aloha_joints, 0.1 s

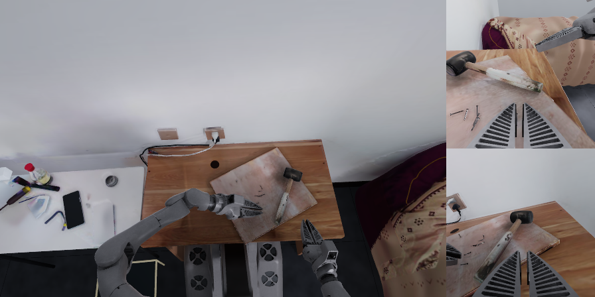R joints -158 -23 18 -146 41 -6 -7, 352 -302 83, 91 6 -41, -4 -97 -22, 11. L joints 34 49 77 -102 -40 13 -40, 425 -118 52, -4 -84 -54, -100 6 -1, 10. Camera 80 50 1302, 47 -2 -88, -6 -100 -1
[0.590, 0.851, 1.350, -1.777, -0.703, 0.233, -0.691, 0.09, -2.753, -0.397, 0.321, -2.546, 0.714, -0.110, -0.121, 0.09]

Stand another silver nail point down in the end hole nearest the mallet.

[0.581, 0.940, 1.333, -1.872, -0.741, 0.263, -0.693, 0.10, -2.647, -0.477, 0.310, -2.553, 0.726, -0.224, -0.158, 0.10]
